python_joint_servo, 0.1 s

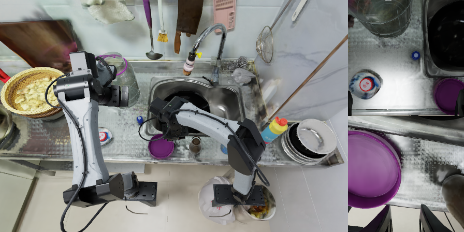R joints 53 107 89 -72 0 43, 209 51 105, 0 0 -100, 18 -98 0, 28. L joints 13 76 99 -83 7 12, 274 276 314, 51 1 -86, 0 -100 -1, 98. Camera -99 35 845, 49 3 -87, 4 -100 -1
right.servo_j([0.932, 1.869, 1.555, -1.252, 0.005, 0.747])
right.gripper.move(0.028)
left.servo_j([0.233, 1.319, 1.733, -1.454, 0.115, 0.208])
left.gripper.move(0.098)

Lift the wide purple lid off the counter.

right.servo_j([0.942, 1.900, 1.515, -1.187, 0.001, 0.773])
